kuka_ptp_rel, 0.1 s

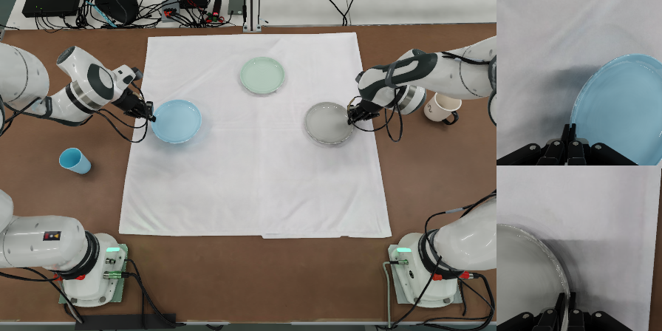R joints 9 21 5 -134 33 154 -17, 492 -368 22, -1 28 -96, 2 -96 -28, 10. L joints 2 14 -12 -137 -38 148 27, 484 386 70, -2 -39 -92, -7 -92 39, 3. Camera -93 11 1018, 38 2 -93, 0 -100 -2

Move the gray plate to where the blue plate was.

R: PTP_REL {A1 -0.61, A2 -1.30, A3 0.02, A4 -0.19, A5 1.49, A6 -1.56, A7 -1.60}
R: GRIP(0.0)
L: GRIP(0.0)
